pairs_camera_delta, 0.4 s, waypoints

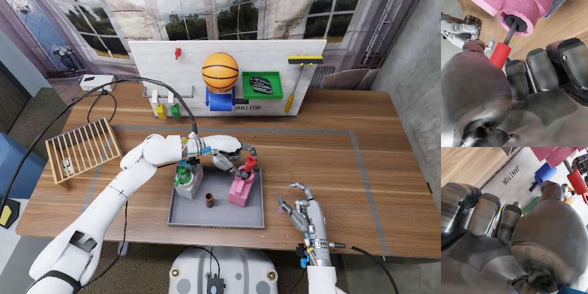R 209 146 773, -68 -45 58, -71 61 -36, 46, tips -61 -131 236, -57 -187 238, -27 -138 139, -6 -140 136, 14 -147 129. L 88 67 753, 59 71 39, 57 -71 42, 40, tips -63 130 238, -62 181 239, -27 136 142, -7 138 139, 12 145 130. Camera 853, -1 -52 -85

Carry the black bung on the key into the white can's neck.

R: position x=+0 y=+1 z=+0 rotation rx=-0.2 ry=+0.0 rz=-0.3 grip=+2 thumb thumb_x=+0 thumb_y=-1 thumb_z=+0 index index_x=+0 index_y=+1 index_z=+0 | L: position x=+3 y=-2 z=+1 rotation rx=+0.2 ry=+0.4 rz=+0.9 grip=+3 thumb thumb_x=+0 thumb_y=+0 thumb_z=+0 index index_x=+0 index_y=-1 index_z=+0
